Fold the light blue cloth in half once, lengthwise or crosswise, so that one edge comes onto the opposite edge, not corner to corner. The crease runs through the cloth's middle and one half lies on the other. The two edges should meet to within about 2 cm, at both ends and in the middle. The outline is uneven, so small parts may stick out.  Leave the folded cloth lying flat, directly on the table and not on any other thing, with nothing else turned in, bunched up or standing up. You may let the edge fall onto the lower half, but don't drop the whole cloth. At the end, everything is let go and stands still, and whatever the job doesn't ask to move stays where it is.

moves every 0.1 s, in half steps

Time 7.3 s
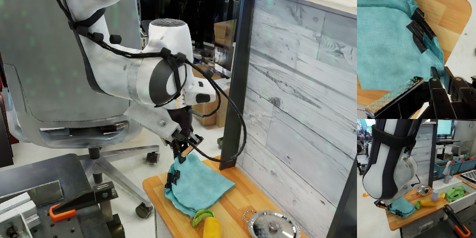C532 R502638425506600507426500567009e456490353

R491464495
R494470496
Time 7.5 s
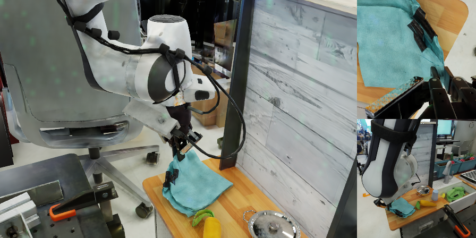C532 R502635425506600507426500567009e456488352

R496480495
R497492497
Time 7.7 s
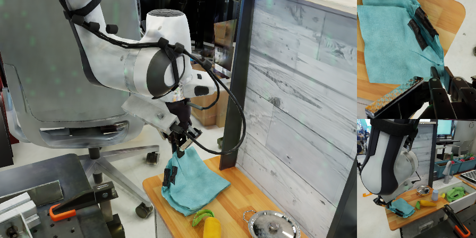C532 R501633424506600507426500567009e455485352

hold
R501508502
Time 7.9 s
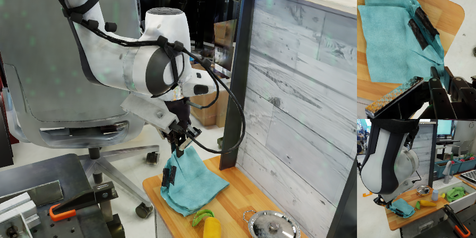C532 R501633424506600507426500567009e455485352

R501508504
R504508505
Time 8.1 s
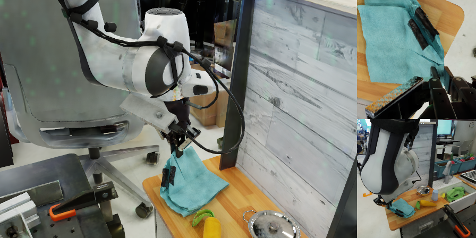C532 R501633424506600507425500567009e455485352

R504508505
R504508505
R506508504
R506506504
R506506504
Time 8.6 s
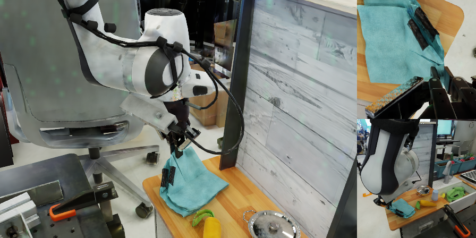C532 R501633424506600507426500567009e455485352

R507504506
R506504504
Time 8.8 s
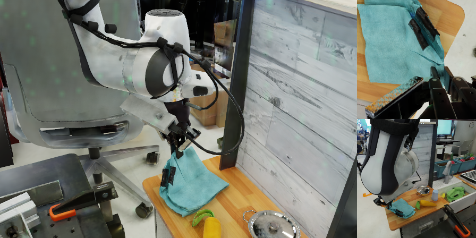C532 R501633424506600507426500567009e455485352

R504502505
hold
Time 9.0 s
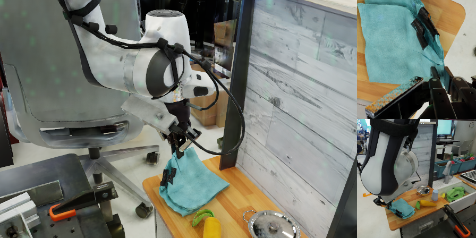C532 R501634424507600507426500567009e455486352

hold
hold
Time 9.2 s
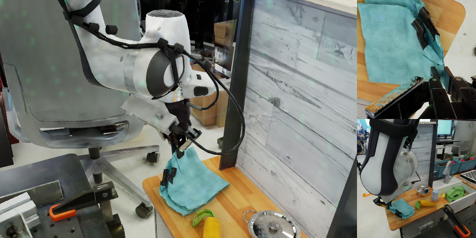C532 R501634424507600507426500567009e455486352

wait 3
R510480487504500505491
R520460479508500510491
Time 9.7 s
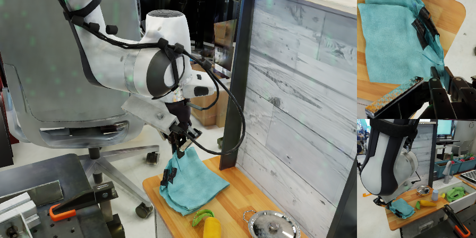C532 R502634424507600507426500567009e456486352

R531452469515500516491
R536444460521498522491
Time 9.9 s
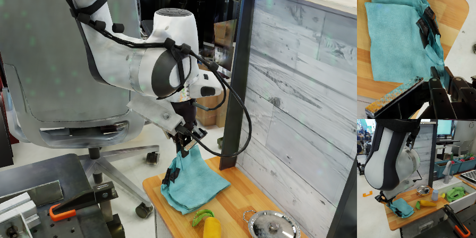C532 R505632423504599510427496568009e459485348

R535454452524498527491
R529468450524496529491
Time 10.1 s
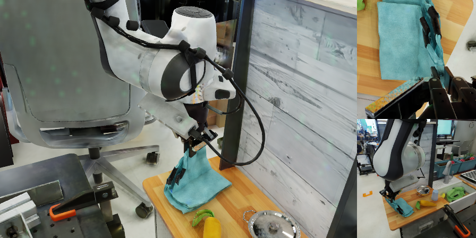C532 R509629420498599516428488568009e465484342

R525484454526496528491
R522498459526494528491
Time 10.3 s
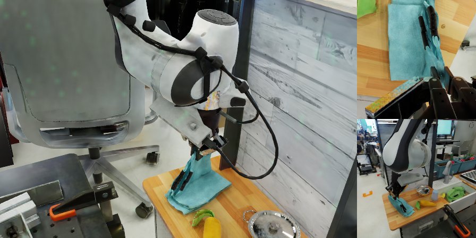C532 R513629415492598521429480568009e471484334

R519514467526494526491
R521526472526494526491
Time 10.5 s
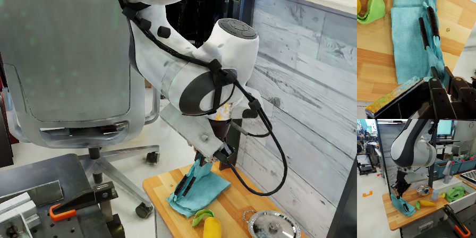C532 R514630411486596525431472566009e476487328

R523532482527496524491
R527532492528496521491
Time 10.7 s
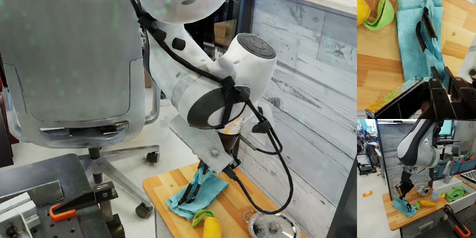C532 R516633408480594529432465565009e480491322

R530528494523498515491
R534522493517498510491
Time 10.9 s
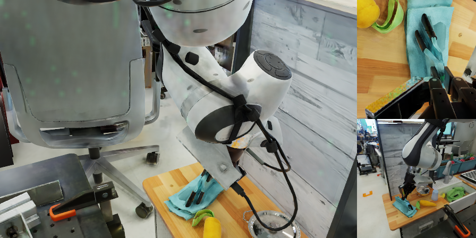C532 R518636406477592533434460564009e483495318

R535514495513496506491
R533508496510496503491
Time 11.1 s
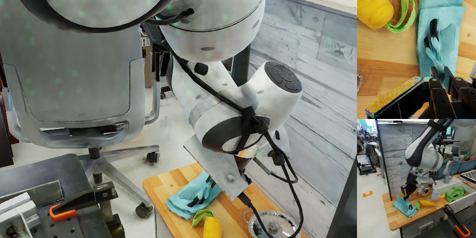C532 R521638404476591534434459563009e484498316

R526502500509496501491
R520500503509496501491
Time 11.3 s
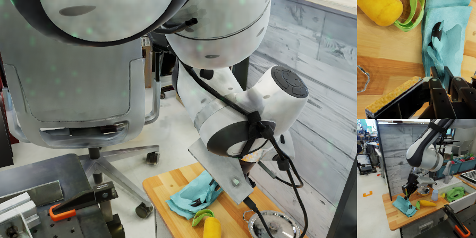C532 R522639403475591534434458563009e485500316

R517496504507496502491
R512494504507496502491
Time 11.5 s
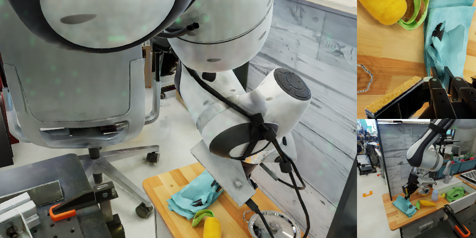C532 R523640402475591534434458563009e485500316

R511492506506498500521
R509492505506498500521
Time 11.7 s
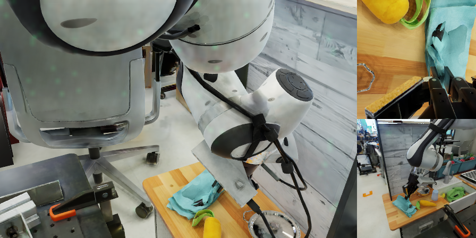C532 R524640402475591534434458563014e485501316

R507492506506498500521
R505490507506496500512
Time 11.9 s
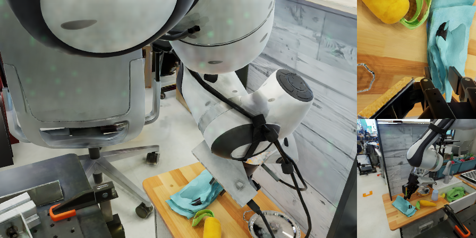C532 R524640402475591534434458563029e485501316

R505490507506496500500
R505490507506496500500
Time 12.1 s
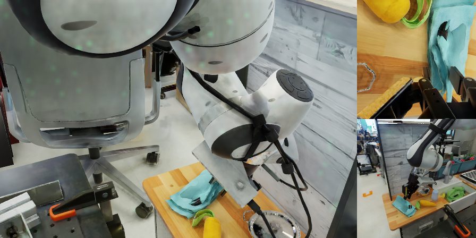C532 R524640402475591534434458562031e485501315

R505490507506498500500
R502492506
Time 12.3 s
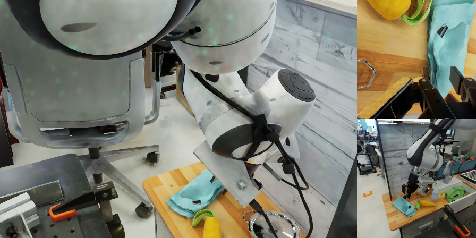C532 R524640403475590535433458561031e485501315

R500494504
hold
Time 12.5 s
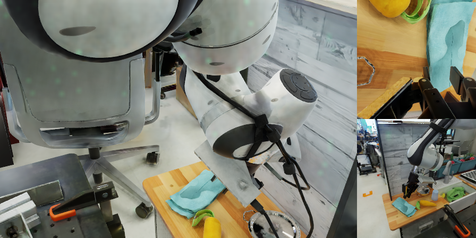C532 R525639403475590536433457561031e485501314

hold
hold
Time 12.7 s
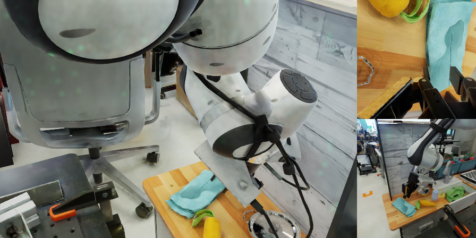C532 R525639403475590537433456561031e486501314

R501484497497500499510
R506468493497500497510
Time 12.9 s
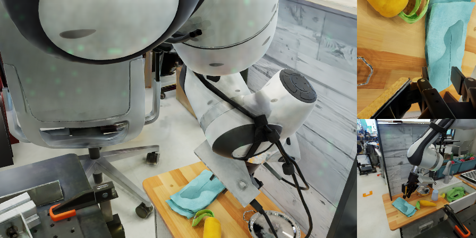C532 R524639404475589537433456560037e485501314

R499438487489500489540
R492408480481500480540
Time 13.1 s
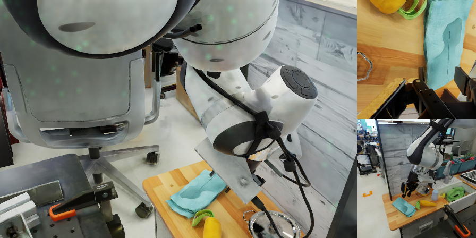C532 R525636404476590537433457560047e485499315

R473386474471500471540
R457374468462502464533
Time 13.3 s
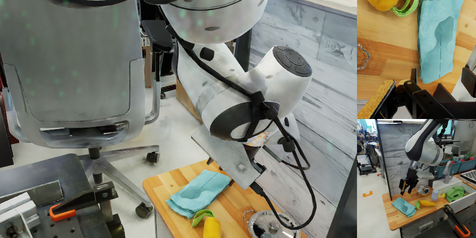C532 R524630404480592533430463561065e482491317

R446382461461502462525
R444392456463504461516
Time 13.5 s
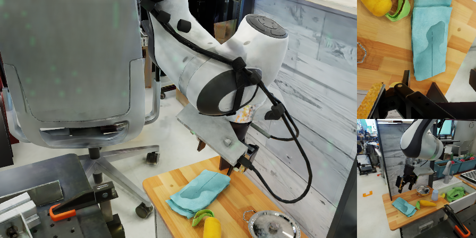C532 R520623405486596524427474563082e476481322

R461422455473504470507
R480450456483506479500
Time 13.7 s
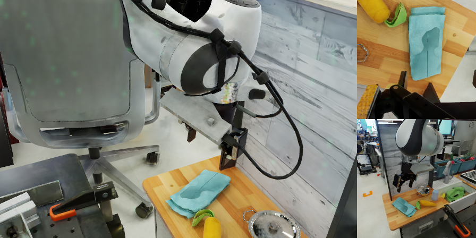C532 R516617404492598518426482564085e470473326

R497470460492506486500
R509484464496506489500
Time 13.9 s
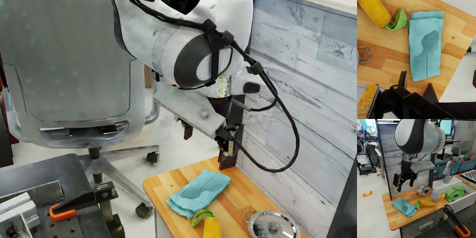C532 R515616402494598517426484565085e468471327

R512490470496506491500
R508490477497504493500
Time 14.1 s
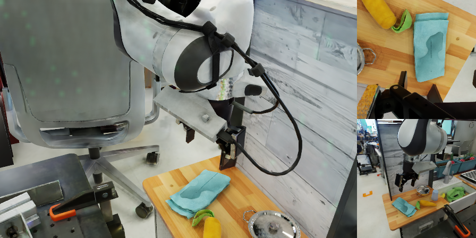C532 R516616400495599516426486566085e468470327

R503488486498504494500
R500486494
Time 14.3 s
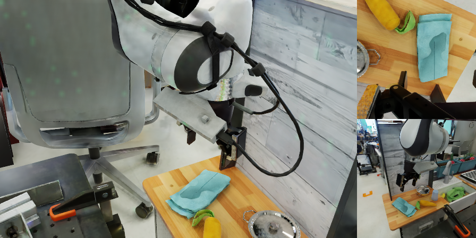C532 R516616399497599516427487567085e468469326

R499490498
R498494501
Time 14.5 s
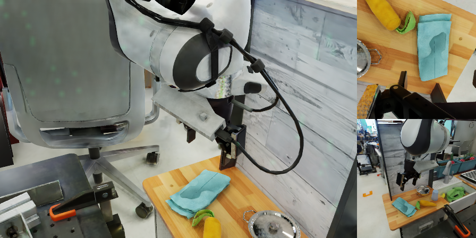C532 R516614399498599515427488567085e467468326

hold
R501504502
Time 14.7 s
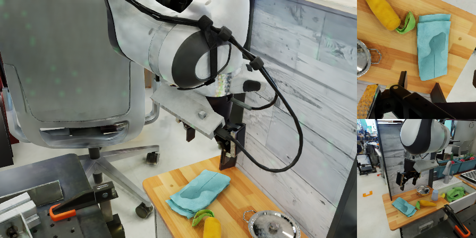C532 R516614399498599515427488567085e467468326

R501506502
R503506501
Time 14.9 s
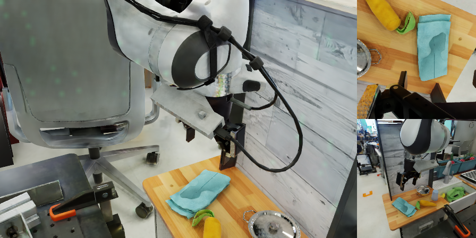C532 R516614398498599515427488567085e466468326

R503504503
R501504504
R501504504
R501504504
R501504504
R501504504
R501504504
R501504504
R501504504
R501502504
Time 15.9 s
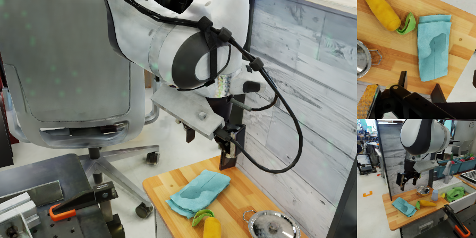C532 R516614398498599515427488567085e467468326

R501502504
R501500504
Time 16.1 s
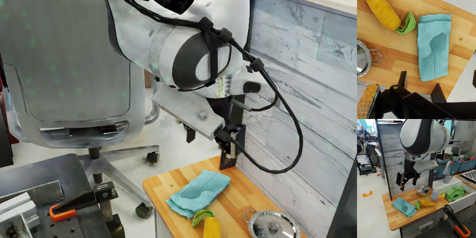C532 R516615399498599515427488567085e467468326

hold
hold
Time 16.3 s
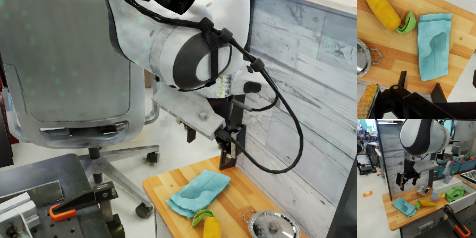C532 R516615399498599515427488567085e467468326

hold
hold
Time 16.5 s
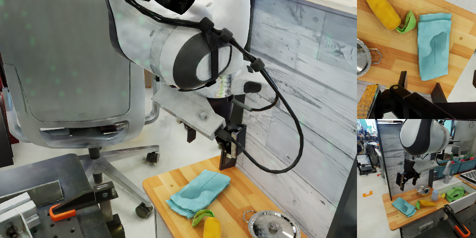C532 R517615399498599515427488567085e467468327

done
